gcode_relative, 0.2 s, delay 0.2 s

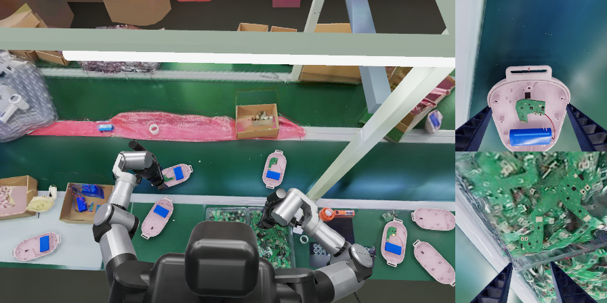R 293 -170 83, 6 17 -98, -95 31 0, 48. L 481 285 23, 7 -17 -98, 92 39 0, 93. Camera 9 -42 1337, 43 2 -90, 3 -100 -1

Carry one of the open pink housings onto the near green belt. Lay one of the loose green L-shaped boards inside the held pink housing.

T1 G91 G1 X0.2 Y-0.3 Z-0.6 A0.0 B0.0 C0.0 S48.7
T2 G91 G1 X0.1 Y-0.1 Z0.7 A0.0 B-0.1 C-0.3 S103.4
